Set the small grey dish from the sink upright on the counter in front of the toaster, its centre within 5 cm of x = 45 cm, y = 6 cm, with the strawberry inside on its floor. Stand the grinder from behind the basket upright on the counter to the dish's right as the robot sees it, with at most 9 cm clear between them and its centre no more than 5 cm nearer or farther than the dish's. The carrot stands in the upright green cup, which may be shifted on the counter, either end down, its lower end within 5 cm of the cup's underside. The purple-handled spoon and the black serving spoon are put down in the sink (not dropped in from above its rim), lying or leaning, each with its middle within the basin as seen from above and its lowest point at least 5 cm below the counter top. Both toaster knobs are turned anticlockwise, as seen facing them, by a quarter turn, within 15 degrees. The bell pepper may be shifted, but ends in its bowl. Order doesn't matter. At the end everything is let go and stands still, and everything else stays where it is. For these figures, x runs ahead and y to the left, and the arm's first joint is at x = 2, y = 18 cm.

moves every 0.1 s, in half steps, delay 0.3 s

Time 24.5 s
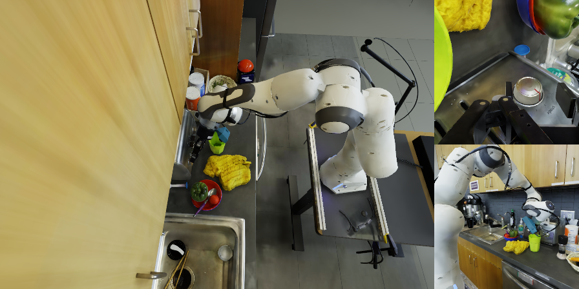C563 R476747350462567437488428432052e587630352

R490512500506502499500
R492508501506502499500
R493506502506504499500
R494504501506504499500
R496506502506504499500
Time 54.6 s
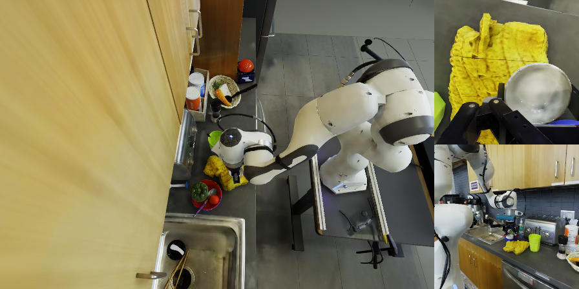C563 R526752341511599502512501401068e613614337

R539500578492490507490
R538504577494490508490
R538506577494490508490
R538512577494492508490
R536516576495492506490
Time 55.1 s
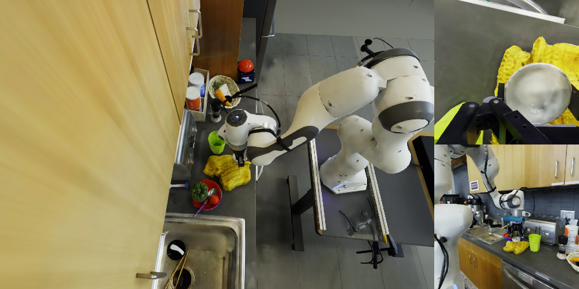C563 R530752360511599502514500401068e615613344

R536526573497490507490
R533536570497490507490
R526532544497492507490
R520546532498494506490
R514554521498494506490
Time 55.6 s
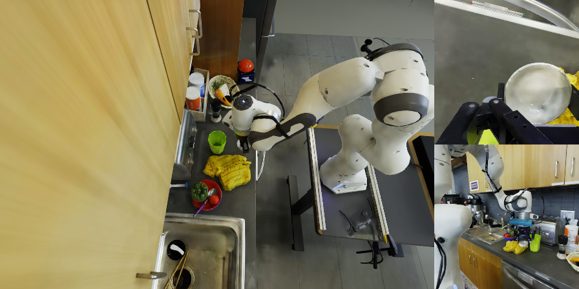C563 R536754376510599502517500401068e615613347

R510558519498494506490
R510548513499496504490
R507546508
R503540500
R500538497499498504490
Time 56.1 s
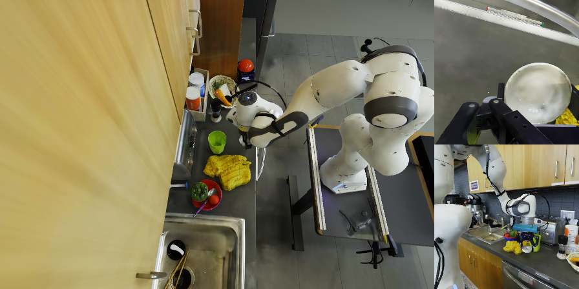C563 R538761382509600501519500402068e611615346

R500534497
R498530499501498506490
R497528500501496506490
R497526500501496506490
R499526502499498504490
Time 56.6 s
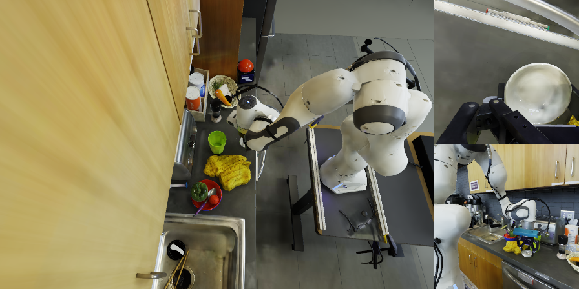C563 R539767382509600502519500402068e605617344

R497520503
R496514502
R496508502499498507490
R496506499499498507490
R497504500499498507490
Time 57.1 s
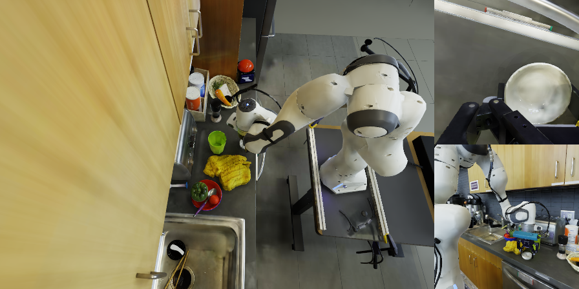C563 R539771382510600502519500402068e602619343

R498504499
R503504500
R506504499
R507502498
R505500497
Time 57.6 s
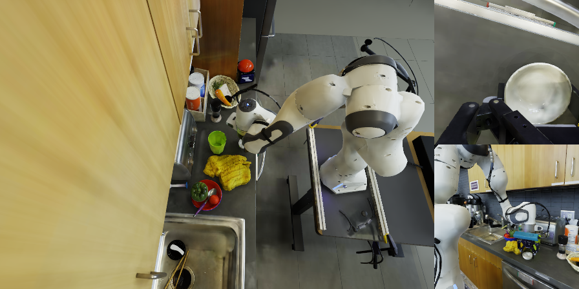C563 R538771383507600502520500402068e602619343

R501498496
R500498497
R498496496
R500496497
R500496497
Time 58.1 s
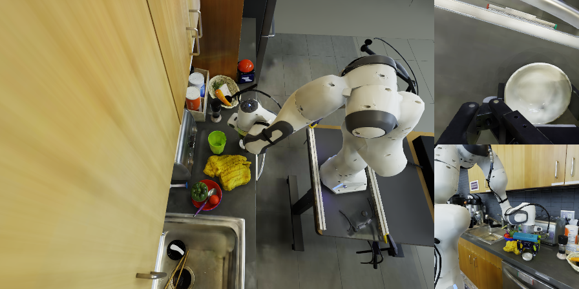C563 R539771383506600502520501402067e602619343

R500496497
hold
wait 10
R499500502500500497519
R500500500500500497520
R500500500500500497520
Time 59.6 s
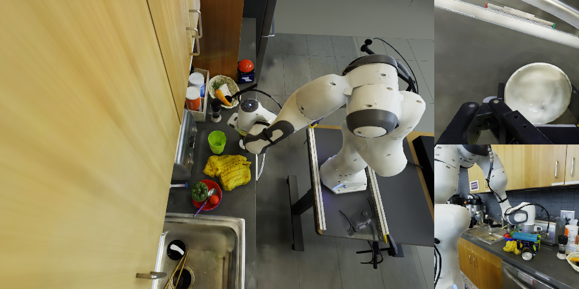C563 R539771382506600502520500402067e602619343

R499500502500500497511
hold
hold
hold
R499500504
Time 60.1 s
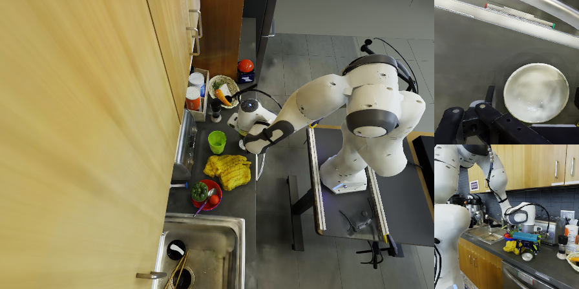C563 R539771382506600501520500402087e602619343

R499502504
R501502506
R502502504
R502502504
R499474502
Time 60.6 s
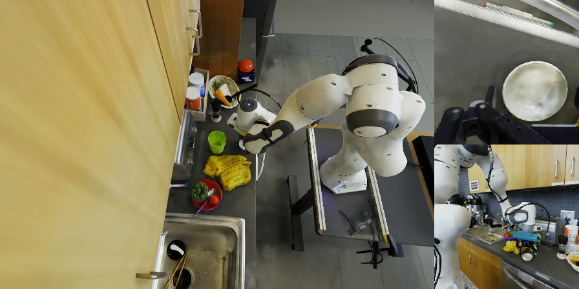C563 R539771382507600501520499402087e602619343

R496446502
R487426487
R482414468496502505500
R471430438494510508500
R464450417494518508500
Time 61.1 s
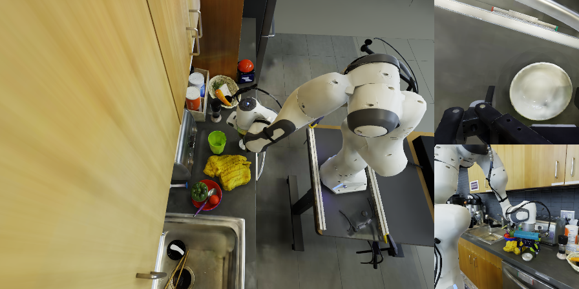C563 R538767385509600504521502402087e605618344

R460468406494522508500
R457480404497524507500
R456486402498526506492
R454488401498526506492
R451488401498526506488
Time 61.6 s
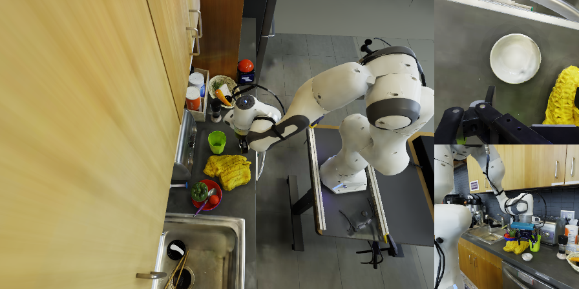C563 R532757374505600502511501401087e612614345

R451490401498526506494
R452492404498528506489
R452494404498528506494
R452498404498528506489
R452500404499528504493
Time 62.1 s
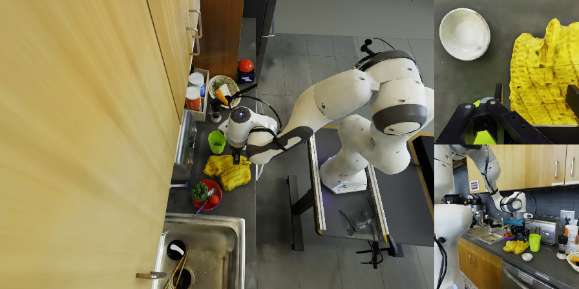C563 R524754357502600501495501400071e612614341

R450500403499528504489
R450500403501528506494
R450502403501528506492
R453502403501528506500
R453502403501528506500
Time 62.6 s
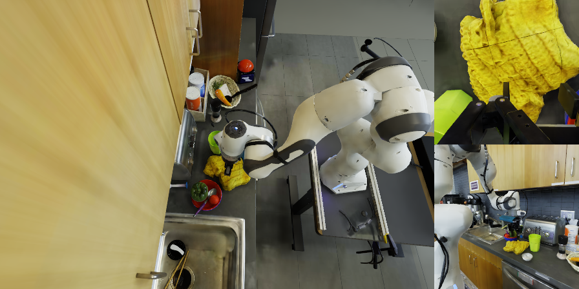C563 R515752341498600501478501402053e611615336

R453502403501528506500
R465506428500520503500
R469506434500520503500
R472508439500518503500
R474506437500518503500
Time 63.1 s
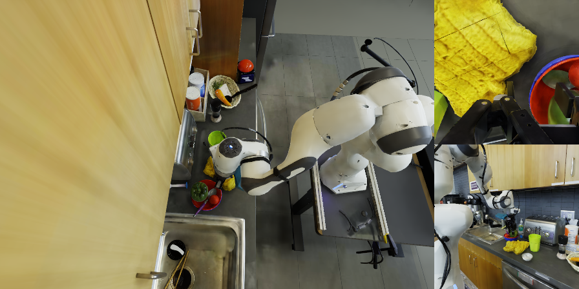C563 R507750326493600504463501407050e609617329

R480508448499512502500
R483512451499510502500
R486514457497508500500
R487514459497508500500
R489514460497506500500
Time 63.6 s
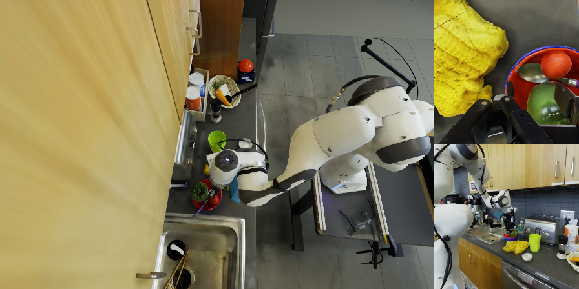C563 R503749319491599506455501411050e608619324

R489514460498506499500
R492516460498506499500
R492516460497506500500
R492516462
R495514468
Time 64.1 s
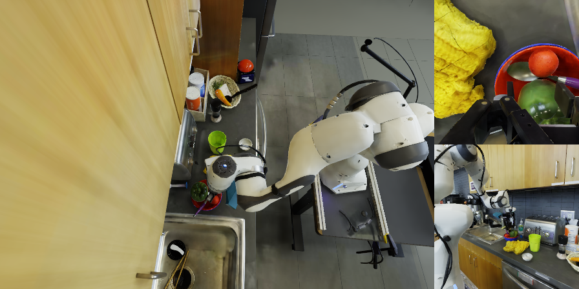C563 R501749315491599507452501413050e606621322

R496514473
R499512476
R500512477
R502512478
R502512478
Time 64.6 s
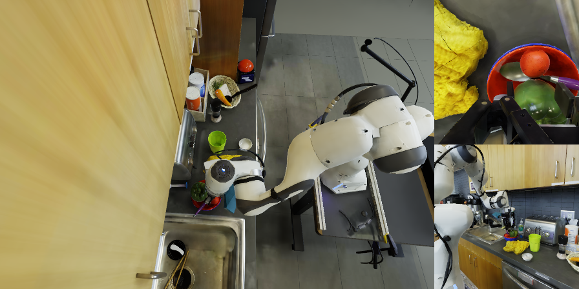C563 R500750313490599507450501413050e606622320

R501512483
R499508489
R498504496
hold
hold
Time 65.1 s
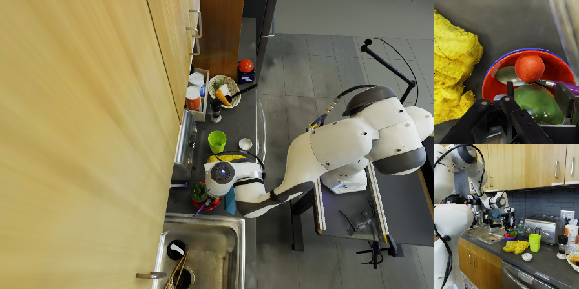C563 R500751310491599505449500414050e605622319

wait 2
R500514503
R499532504
R499530504
R496540505
R493540505
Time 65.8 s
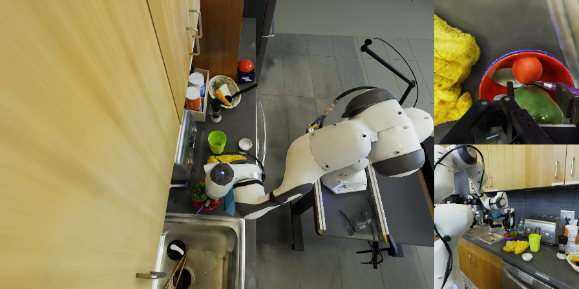C563 R500752310491599505450500414050e604623318

R491538505
R491528505
R491524505
R490522502
R490522502
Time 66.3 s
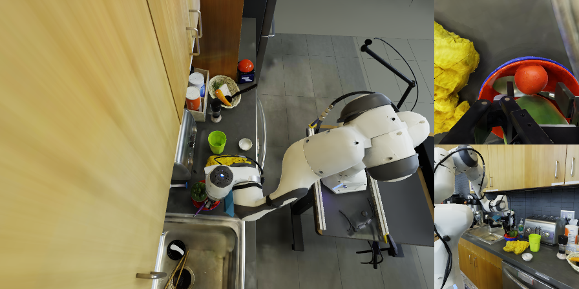C563 R500758310492600506450501414050e602625316

R490522502
R489524504
R489520504
R490514502
R490510502
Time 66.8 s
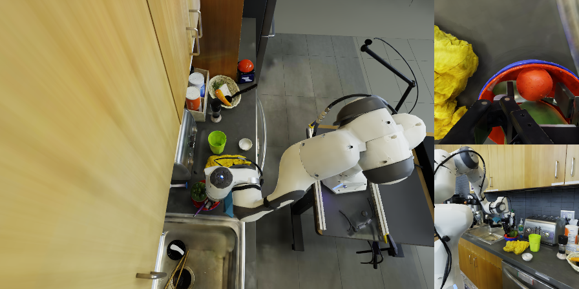C563 R500762311492600506450501414050e600627315

R490506500
R492504501
R492504501
R493502502
R496502502
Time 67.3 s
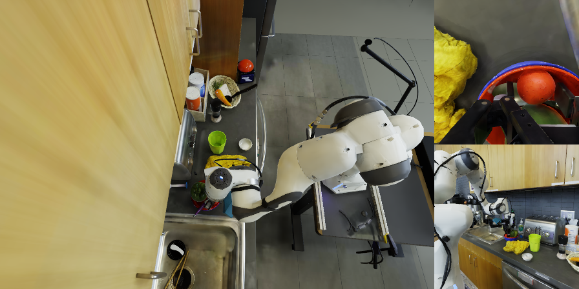C563 R500763311492599506450501414050e599628315

hold
hold
hold
hold
R500500500501500498460
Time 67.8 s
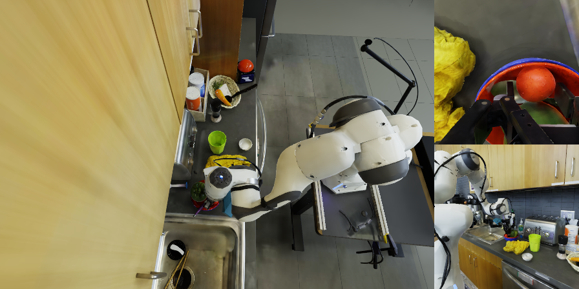C563 R499764311491599505450500414050e599628315

R500500500501500498460
R502500501501500498460
R502500501501500498460
R502500501501502498460
R502500501501502498460
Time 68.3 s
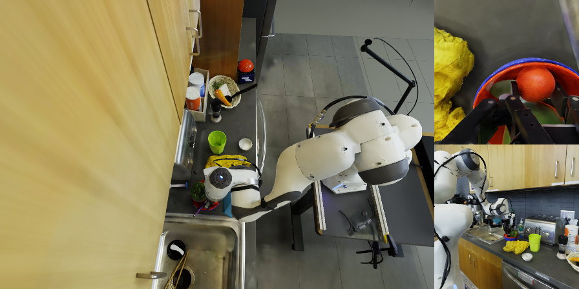C563 R499764311491599505450500413040e599628315

hold
hold
hold
hold
R508476499
R514452496
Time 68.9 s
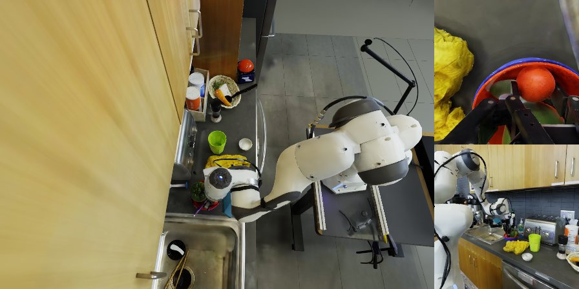C563 R499764311491599505450500413040e599628315

R520430491
R527412486
R534402484
R537400486
R538428492
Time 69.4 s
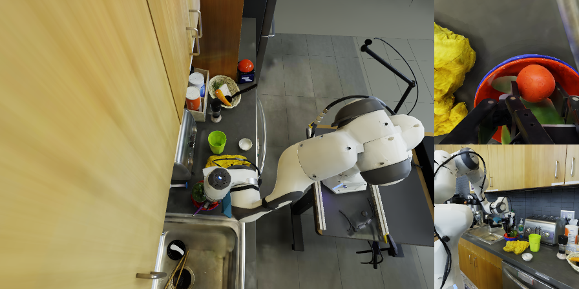C563 R499760310491599507449502414040e600627315

R535456498
R533480501
R527492504
R524494502
R521492499
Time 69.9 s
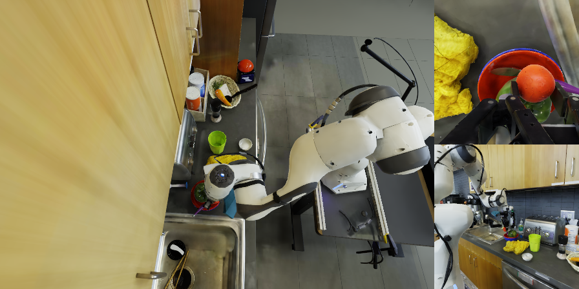C563 R500747308491599506449501414040e607621320

R517490498
R511490499
R506492499
R500496500
hold
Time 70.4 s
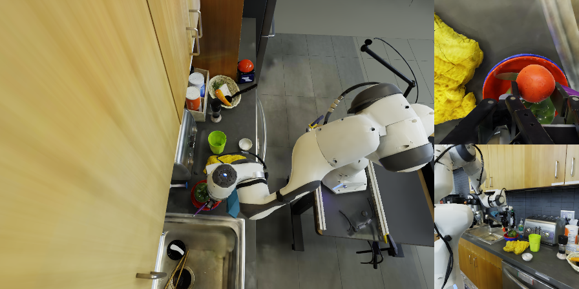C563 R503747308492599506449501414040e608620321

R494502501
R493504499
R494504501
R494504501
R496504499
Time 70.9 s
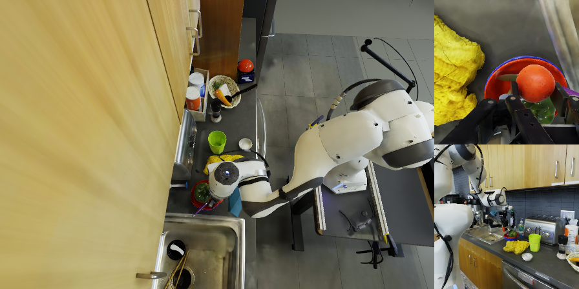C563 R504746308492600505449500414040e609619322

R496504499
R497504500
R497504500
R497504500
R497504500
R497502500
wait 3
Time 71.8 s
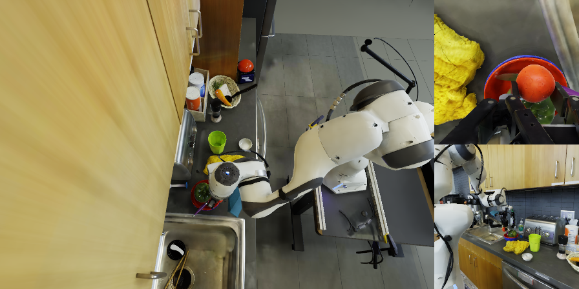C563 R504746308491599506449500414040e609619322

R497498497
R504492524497498500490
R511484550496496499490
R519484575494492498490
R531486592491488498490
R543488596490484497490
R550490594488482498490
R555492588488482498490
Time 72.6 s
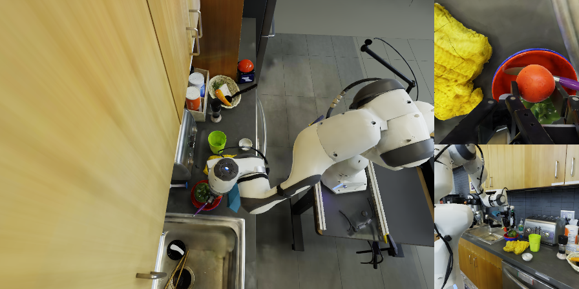C563 R503746314491599506449501414040e609619324

R556494584488482498490
R557496582488482498490
R555498581488482498490
R555500581490482500490
R555500581492484501490
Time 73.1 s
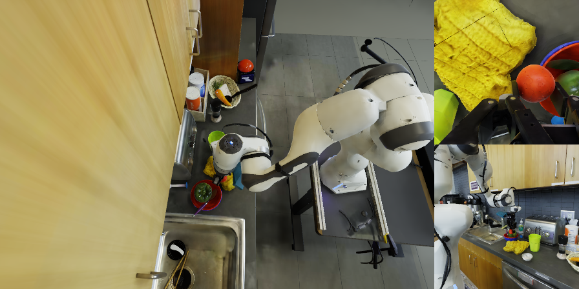C563 R509746334493600503456500410040e612615334

R557502579493484502490
R558504578493484502490
R559506576493484502490
R559506576493484502490
R558508575495484503490
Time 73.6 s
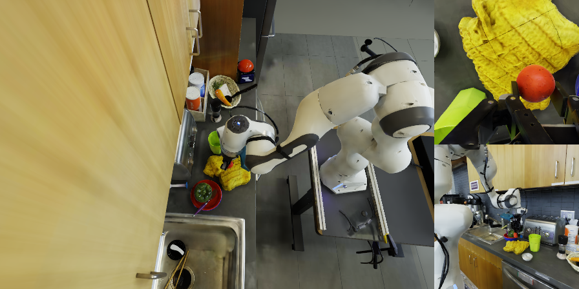C563 R515748349494600502462499408040e614613340

R558510575496484505490
R559512573496484505490
R560512572498484506490
R559514571498486506490
R560516569498486506490
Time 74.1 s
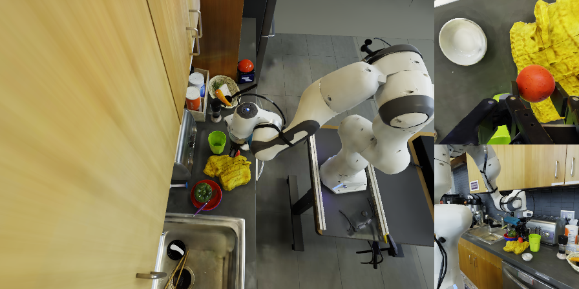C563 R524752366493600502468500405040e617612347

R546510545496488505490
R541514538496490505490
R534518531498490506490
R533520529498492506490
R526516521497494503490
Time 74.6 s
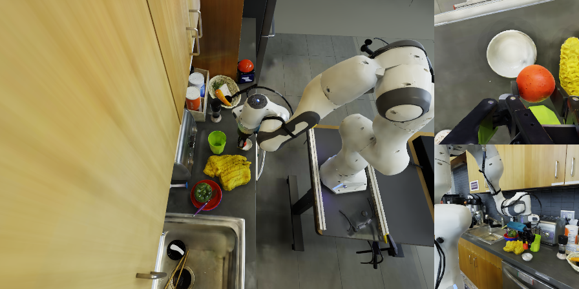C563 R533756379492600504474502404040e618612350

R519522515
R511526509
R508530506
R507532503
R506530505
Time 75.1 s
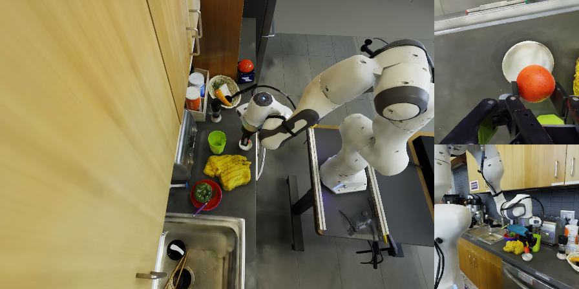C563 R536759382490599503476500403040e617612350

R505528507
R502526507
R502522507
R499516507
R499510507
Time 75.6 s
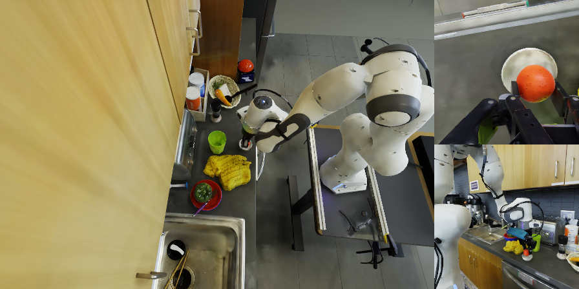C563 R537764382491600503476501403040e612614347

R497504507
R497502507
R498500506
R498500506
R499500504
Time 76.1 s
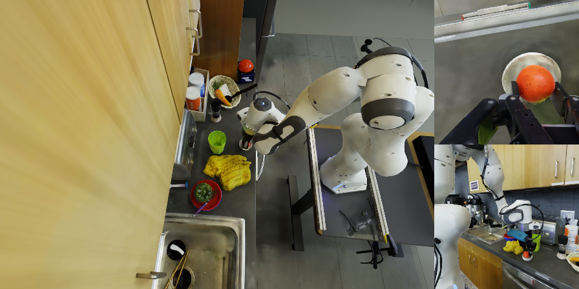C563 R537766382491600503476501403040e610615346

hold
hold
hold
hold
hold
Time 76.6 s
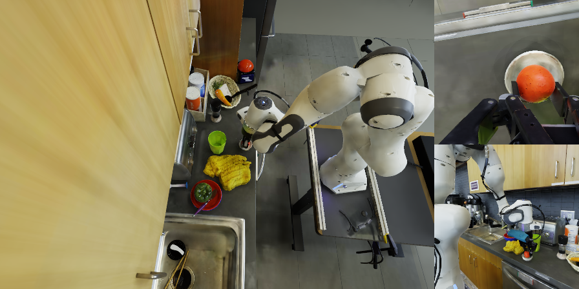C563 R537766383490599503477500403040e610615347

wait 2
R500500500500500500514
R500500500500500500513
R500500500500500500513
R500500500500500500506
hold
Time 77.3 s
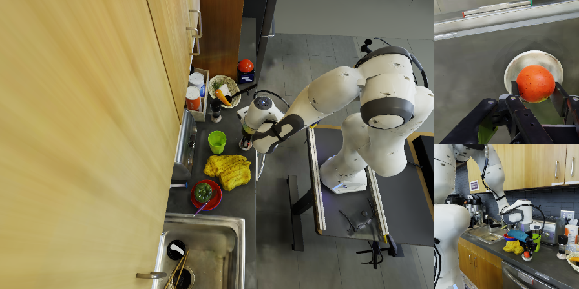C563 R537766383490599503477500403044e610615347

hold
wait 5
R500472500
R500444500
R491426511497502500500
R487418510492506501500
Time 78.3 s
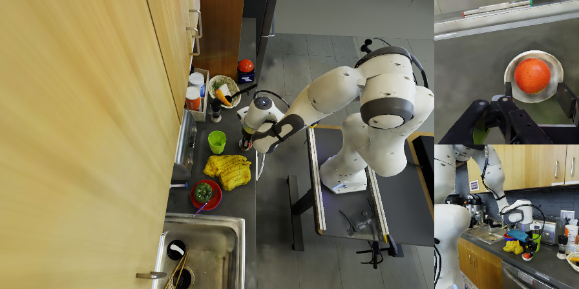C563 R537765383490599503478501403053e611614348

R477424522487510500500
R471434536487514497500
R462444547489516494507
R459452554492516494507
R455456559493516492514
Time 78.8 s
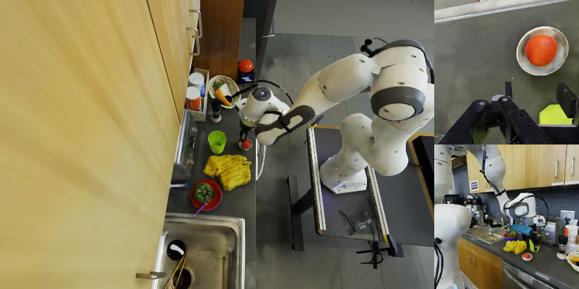C563 R532755388489599504476501403053e617612351

R454462566496514492508
R453466567498514490514
R452468569498514490507
R450468568499512492513
R449468567500512490507
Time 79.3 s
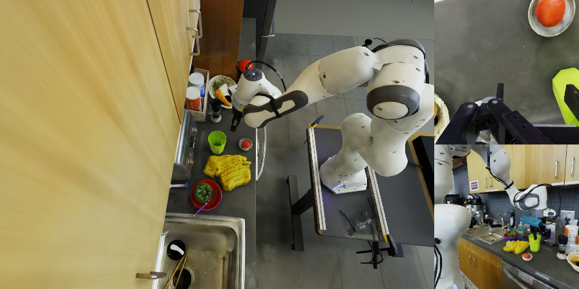C563 R522745399489599500466496406071e614613351

R447468565500510490509
R447466565502510491500
R462478547501508493500
R466480542501508493500
R470482537501506493500
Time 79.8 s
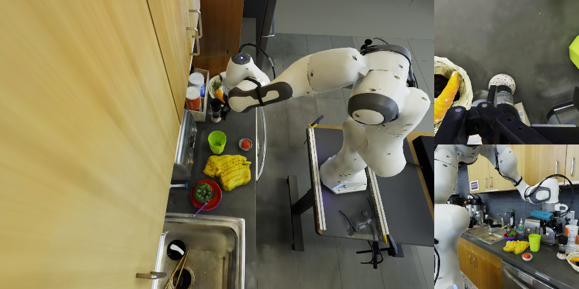C563 R512737412490600501459497409087e606617350

R471480536501506493500
R479484529499506494500
R481488526499506494500
R485492521499506494500
R485494519499506494500
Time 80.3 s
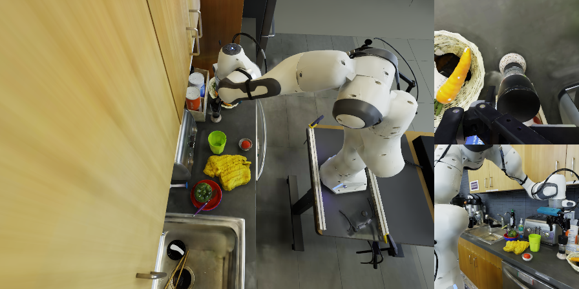C563 R506734419491600503456499410087e599621350

R486494517499506494500
R487494516498506496500
R490494515498506496500
R490492515498506496500
R493492512498506496500
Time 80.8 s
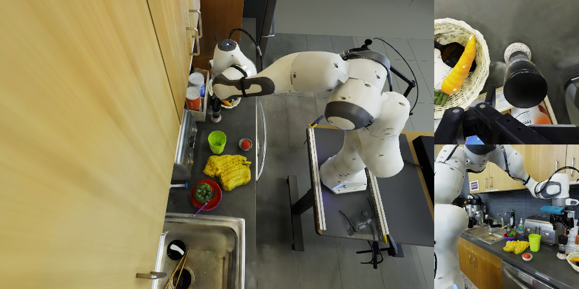C563 R503733422492600504455500411087e596623350

R497494507497504495500
R500496503497504495500
R503496503497504495500
R504496501498504496500
R504496501498504496500
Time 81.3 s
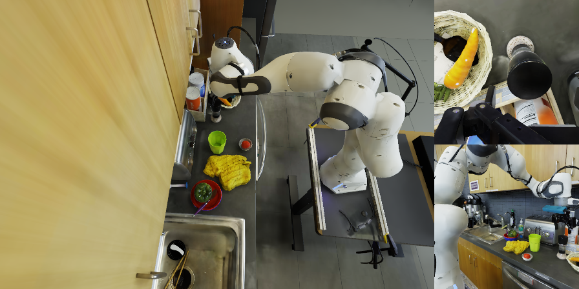C563 R501732424492600504454500411087e594625351

R503496500
R503498500
hold
hold
hold
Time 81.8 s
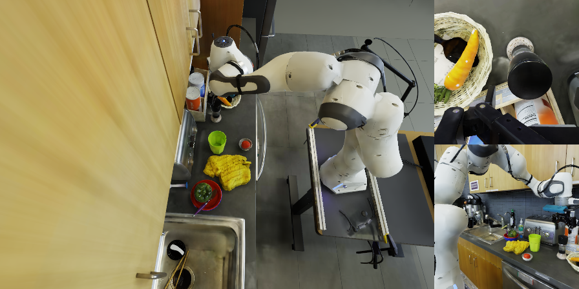C563 R501732424493600503453500411087e594625351

hold
hold
hold
R500514503
R499532502
